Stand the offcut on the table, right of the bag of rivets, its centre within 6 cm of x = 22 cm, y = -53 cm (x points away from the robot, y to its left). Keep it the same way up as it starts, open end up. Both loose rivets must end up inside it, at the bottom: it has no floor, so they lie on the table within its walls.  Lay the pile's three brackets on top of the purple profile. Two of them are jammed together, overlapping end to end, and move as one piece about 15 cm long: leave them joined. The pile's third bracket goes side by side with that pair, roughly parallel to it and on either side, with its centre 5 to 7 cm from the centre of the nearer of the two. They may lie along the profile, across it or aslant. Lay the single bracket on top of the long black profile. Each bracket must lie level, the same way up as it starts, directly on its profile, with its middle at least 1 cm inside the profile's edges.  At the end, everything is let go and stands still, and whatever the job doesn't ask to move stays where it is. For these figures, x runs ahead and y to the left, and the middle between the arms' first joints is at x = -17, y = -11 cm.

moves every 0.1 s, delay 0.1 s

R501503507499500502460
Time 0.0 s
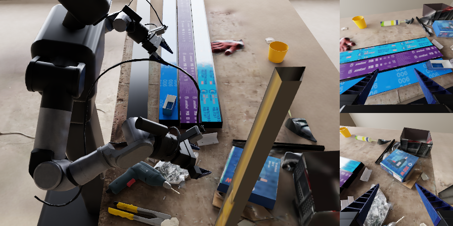C544 R530716416577559525530502405104e418689385 L502718575579559481477500403103e384690589

R502506513499501503460
R506512531498501507460
R508519545497501511460
R511521558496501512473
R511525562495502514488
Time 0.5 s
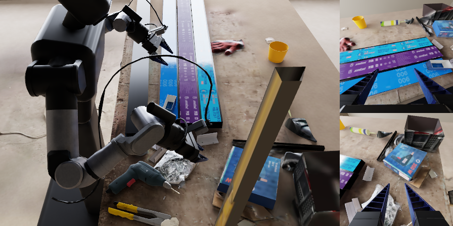C544 R532723430569569520526502404039e431692391 L502718575579559481477500403103e384690589

R511525565495501515500
R511525563495502515500
R511526562496502515500
R511526562496502515500
R510524554496503514500
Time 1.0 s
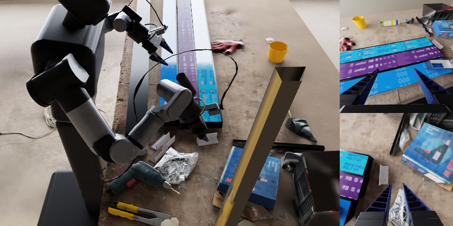C544 R537736462548587513522502402032e460693415 L502718575579559481477500403103e384690589

R509522549496503513500
R507516532496502509500e525477534
R505510520498501505500e517480518
R503505506
R500502502
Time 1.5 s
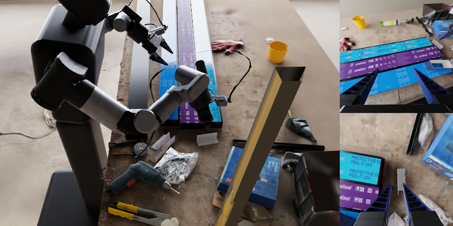C544 R541744480534594507518501402032e473685435 L502718575579559481477500403103e384690589

hold
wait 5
R499504499
R499509497499499500500
R499516496
R499521496
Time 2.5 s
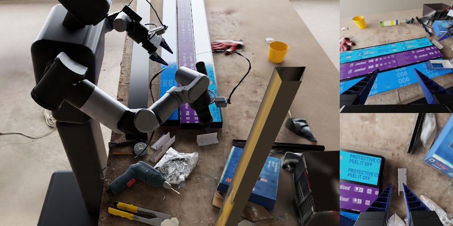C544 R541747481533594507519501402032e473685435 L502718575579559481477500403103e384690589

R499520496e500500495
R500516498e501498496
R502511497
R500510500
R500506500500500500468
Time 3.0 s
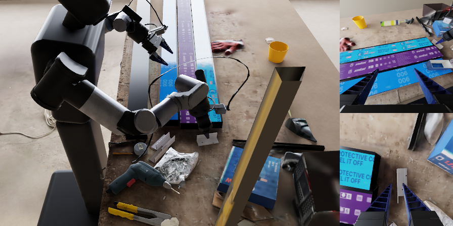C544 R541755480533594507519501402032e473686434 L502718575579559481477500403103e384690589

R500503499500500500468
R501500499500499500481
hold
hold
hold
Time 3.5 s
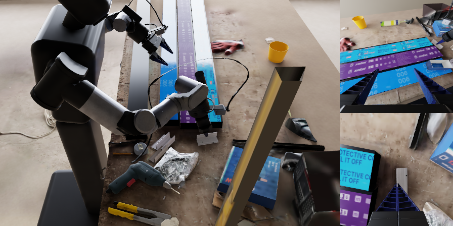C544 R540756480533594507520501402002e473686434 L502718575579559481477500403103e384690589

R501493499
R501487499
R502472501
R501462501
R502466502e510485493
R501477502e509487494
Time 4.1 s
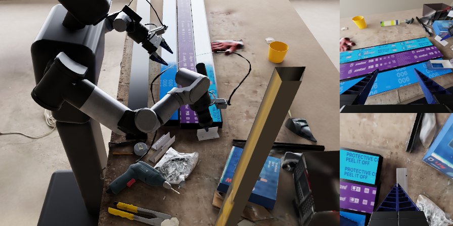C544 R540745479532594507519501402002e475683433 L502718575579559481477500403103e384690589

R501490500
R501497501
hold
hold
R493496502499497500499
R486493504500493500499
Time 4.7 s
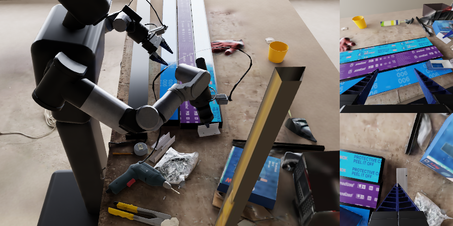C544 R540741480533594507520501402002e476681431 L502718575579559481477500403103e384690589

R468489510500484500499
R453487512500477500499
R440490518500471499499
R435494518500469499499e492501473
R430498519500468500499e495497476
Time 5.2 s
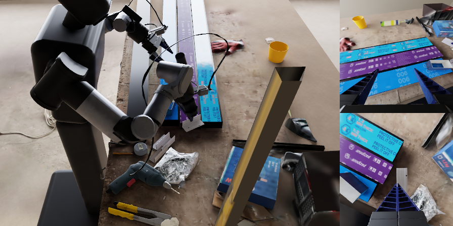C544 R519736486528594518554501416002e472684423 L502718575579559481477500403103e384690589

R433498517500468499499
R431498519501468500499
R431498518500468500499
R431499517500468500499e506493501
R430499518500469500499e510490506
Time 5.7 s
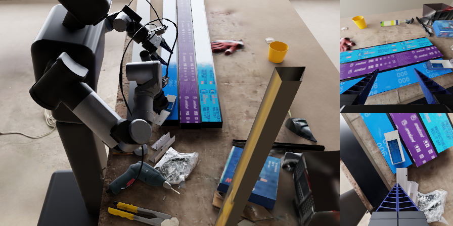C544 R485736495513594531591501458002e470684417 L502718575579559481477500403103e384690589

R439505515500471499499
R443512515500473500499
R468520508500485500499
R490525503500495500499e496504498
R501521499e498501495
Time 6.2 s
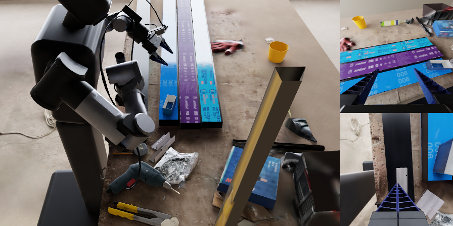C544 R460741502500594534600501498002e471685421 L502718575579559481477500403103e384690589

R502514499
R502506500
R502502500
R502501499
R501501499
R501501499
R502501499
R502501499
R501501499
R501501499
R501501499
R501501499
R501501499
R501501499
R501501499500501499521
R501501499500501499521
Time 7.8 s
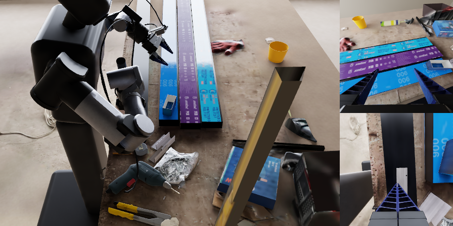C544 R460746502500594534600501498004e471685420 L502718575579559481477500403103e384690589

R501501500500500500515
hold
hold
hold
hold
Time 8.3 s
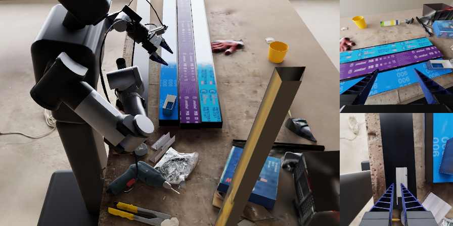C544 R460746502500594533600501497021e471685420 L502718575579559481477500403103e384690589

R500493500
R500486500
R505469503501500500540
R509457505501501500540
R533469517502505499537
R552486525503509499518e514482511
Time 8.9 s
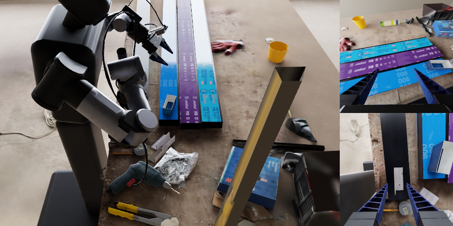C544 R464734503500594534600501496059e475680422 L502718575579559481477500403103e384690589

R562497526503511499507e511486511
R562500526503510499500
R555502524503510500500
R549502521502509500500
R533501515501506500500
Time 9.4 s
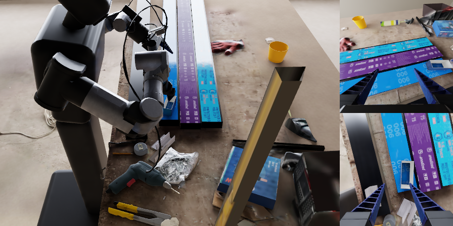C544 R493733515508592538598500479071e479675429 L502718575579559481477500403103e384690589

R521500510501504500500
R509500505
R502500502
hold
hold
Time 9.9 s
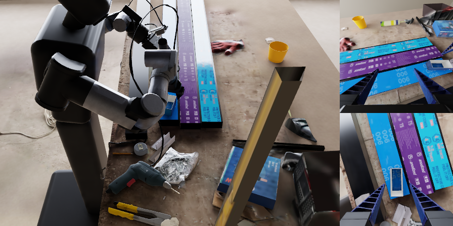C544 R500733519510592539597501474071e480674433 L502718575579559481477500403103e384690589

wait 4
R499505500
R499509501
R500517500
R502522499
R501521498
R501517498
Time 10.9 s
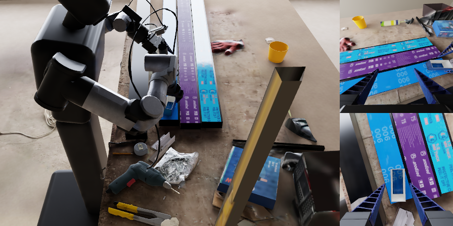C544 R500739519509591539597501475071e479677433 L502718575579559481477500403103e384690589

R502514499
R502512498
R502507499500500499460
R502503499500500499460
R502501499499500499470
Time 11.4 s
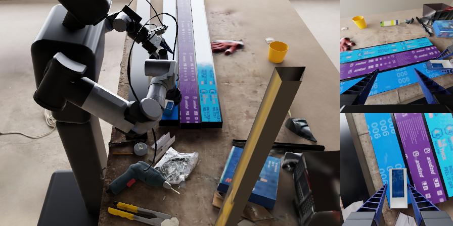C544 R500744520509591540597501475050e477679433 L502718575579559481477500403103e384690589

R502501498499500499486
R502501498500500499486
R502501498500500499486
R502496498
R502490498
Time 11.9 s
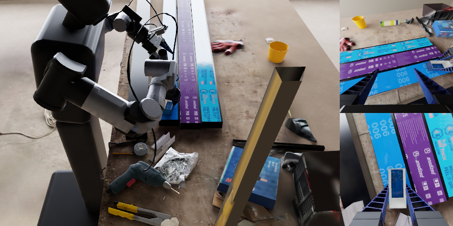C544 R499744519509591540597501475043e478679433 L502718575579559481477500403103e384690589

R503477499
R501469500
R502473501
R502482500
R501492499
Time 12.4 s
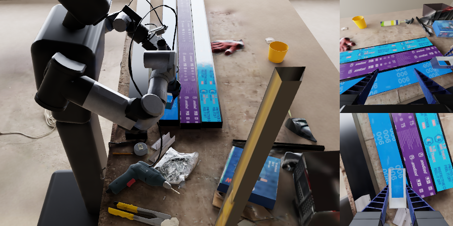C544 R500734519510591539597500475043e480675433 L502718575579559481477500403103e384690589

R501497499
hold
hold
R502500492500502500490
R504500485500505500490
R507501467499510500490
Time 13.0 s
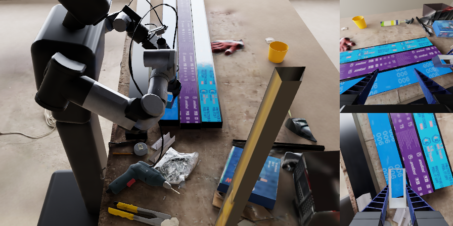C544 R500732517510591539596501473043e480674430 L502718575579559481477500403103e384690589

R511502454500514500490
R514502442500517499490
R513502437500519499490
R514502434500520499490
R514502434500520499490
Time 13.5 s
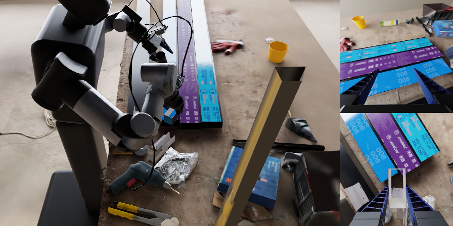C544 R505733491521592534585501447043e473674410 L502718575579559481477500403103e384690589

R514501434500520499490e470499457
R514501434500520499490e468498461
R514502433500520500490
R515502433499520500490
R513502433499521500490
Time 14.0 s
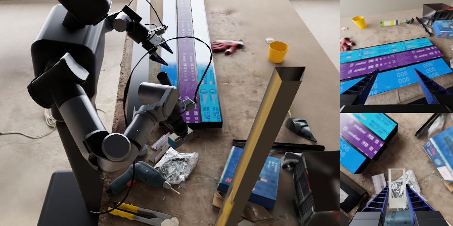C544 R512734456532591525560501420043e458671388 L502718575579559481477500403103e384690589

R512503433500521500490
R512503433500520500490
R513503432500520500490
R513503432500521500490
R513503431499521500490e481492490
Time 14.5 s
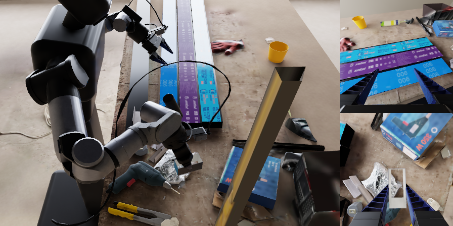C544 R518735423539591512528501404043e445663376 L502718575579559481477500403103e384690589

R512504431499521500490e485496493
R512505431500521500490
R510522445500516500490
R507539459500512500490
R501544479499506501490
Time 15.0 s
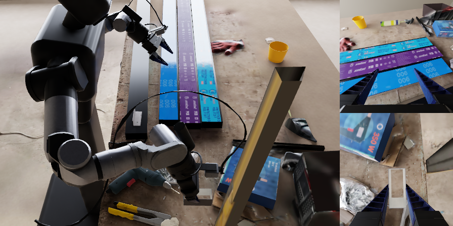C544 R524741393541591499495501400043e439662373 L502718575579559481477500403103e384690589

R499538491
R499524499
R499514498
R501506497
R500503497
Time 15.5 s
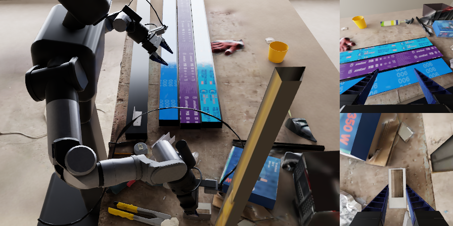C544 R524755390540591497492501400043e439670376 L502718575579559481477500403103e384690589

R501501497
R500501498
hold
hold
hold
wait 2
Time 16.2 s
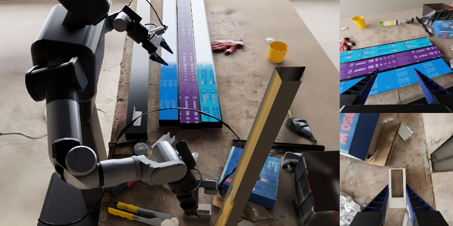C544 R524755389541591497492500400043e439670376 L502718575579559481477500403103e384690589

hold
R500500499500500500520
R500500499500500500520
R500500500500500500515
hold
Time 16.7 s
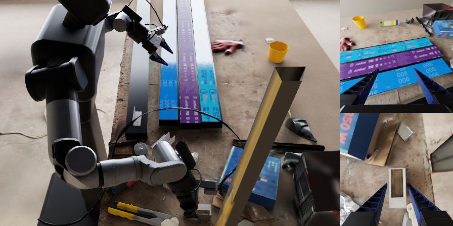C544 R524755389541591497492500400060e439670376 L502718575579559481477500403103e384690589

hold
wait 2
R500492500
R500484500
R497469502501502500500
R493460505501504501500
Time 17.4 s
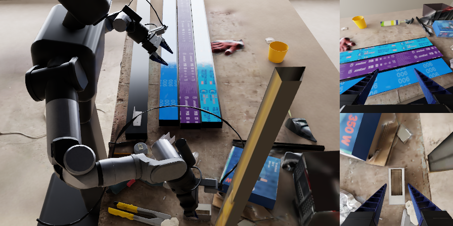C544 R523751389540591496491500400061e439668375 L502718575579559481477500403103e384690589

R490471507501519504500
R486487510502533507500
R484497513504536507460
R482500513504537507460
R480502513505537506470
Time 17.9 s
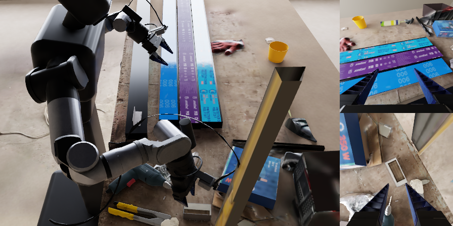C544 R515742393525595484445501416039e443667376 L502718575579559481477500403103e384690589

R480502513506537505489
R479502512507538505500
R479502514509538504500
R478502514509538503500
R477502513509538502500
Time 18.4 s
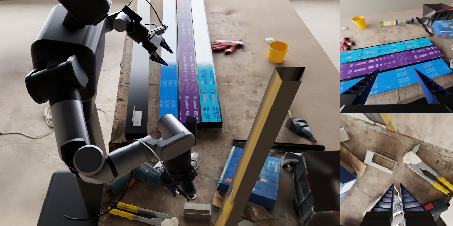C544 R504743400505599485404501473019e444672380 L502718575579559481477500403103e384690589

R478502514510538500500e482496490
R477503514510538499500e476492487
R481502509506528499500
R486501508505520499500
R494499505503510499500
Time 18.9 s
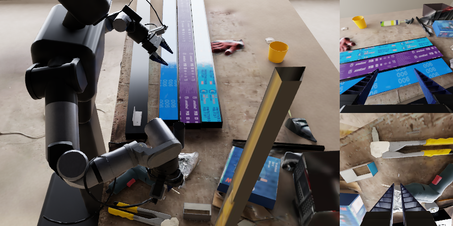C544 R495745406501600498406501535019e435673377 L502718575579559481477500403103e384690589

R498499503e499496498
R500499503e502496498
hold
hold
hold
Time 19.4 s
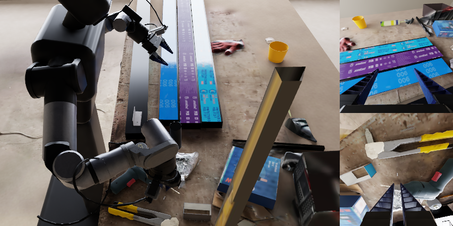C544 R494745407501600499408501540019e433673376 L502718575579559481477500403103e384690589

R499505501501497501500
R499511500501495501500
R500524500
R500533499
R499529499
R499521498
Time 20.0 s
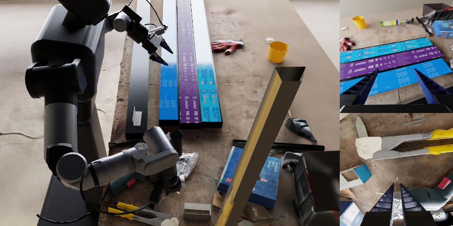C544 R494755407501600501407500536019e433676378 L502718575579559481477500403103e384690589

R500514498
R500510499
R500505499499500500481
R500502499499500500481
R500500499500500500493
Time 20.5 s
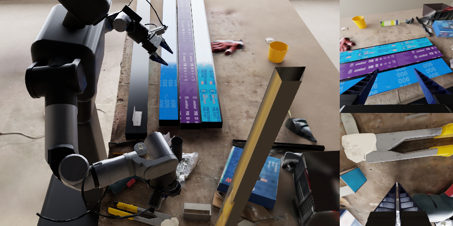C544 R493760407500600501407500536005e433679379 L502718575579559481477500403103e384690589

hold
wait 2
R500493499
R500487499
R501472500
R500461501
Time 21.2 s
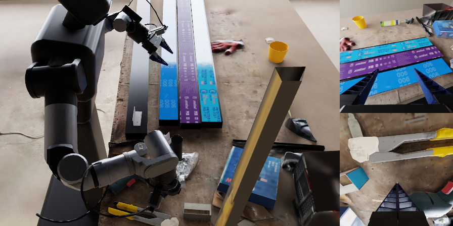C544 R493756407500600501407500536002e433677378 L502718575579559481477500403103e384690589

R502467500
R502478501
R501490501
R502496501
hold
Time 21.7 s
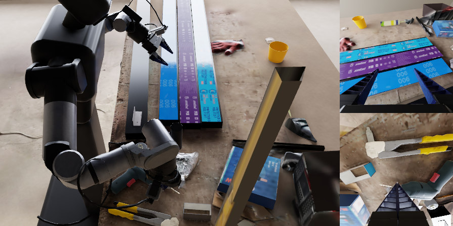C544 R493745406500600500407500536002e434672376 L502718575579559481477500403103e384690589

hold
R506498498498499500498
R512498495497498501498
R527498487493495502498
R539497481489493503498
R551495477486492503498e555489522
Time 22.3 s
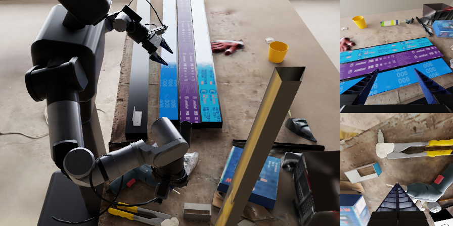C544 R500744403498600493405500531002e442671379 L502718575579559481477500403103e384690589

R557495474485491504498e558485530
R551500474486492503498
R540507478488493502498
R521520484493497501498
R508529490
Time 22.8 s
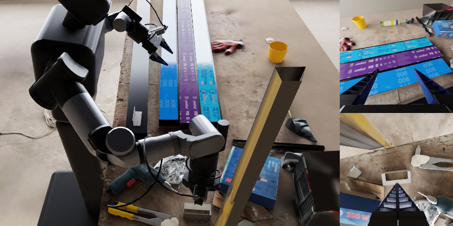C544 R524745392496596472401500516002e465669392 L502718575579559481477500403103e384690589

R499529492
R498523494
R499516495
R499513496
R499508497
